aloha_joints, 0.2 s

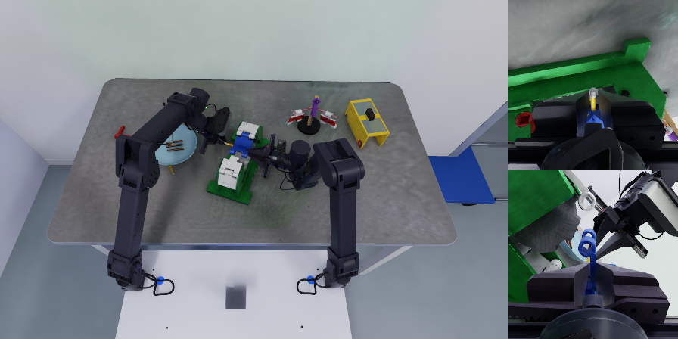R joints 15 129 52 71 -56 113, 410 -37 107, 32 95 0, 47 -16 87, 6. L joints -20 133 119 -60 30 91, 456 50 96, 3 -55 -84, 91 -33 25, 7. Camera -166 -34 928, 52 -2 -85, -1 -100 2
[-0.350, 2.317, 2.073, -1.040, 0.527, 1.584, 0.08, 0.256, 2.258, 0.914, 1.244, -0.972, 1.971, 0.07]

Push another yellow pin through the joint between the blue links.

[-0.365, 2.306, 2.064, -1.028, 0.514, 1.567, 0.00, 0.256, 2.258, 0.914, 1.244, -0.972, 1.971, 0.00]
